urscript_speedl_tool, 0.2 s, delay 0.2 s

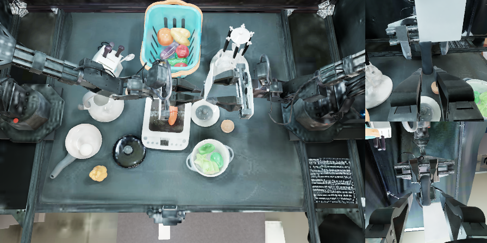R 75 644 291, -99 -12 -2, 3 -9 -100, 43. L 51 672 289, 99 12 -3, -2 -3 -100, 16. Camera 865, 1 95 30, 100 -1 0

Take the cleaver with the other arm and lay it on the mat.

speedl(in_tool([0.000, 0.001, -0.109, -0.02, 0.00, 0.03]), a=5) # right
rq_move(0) # right
speedl(in_tool([-0.025, 0.047, -0.028, -0.05, -0.35, 0.02]), a=5) # left
rq_move(255) # left
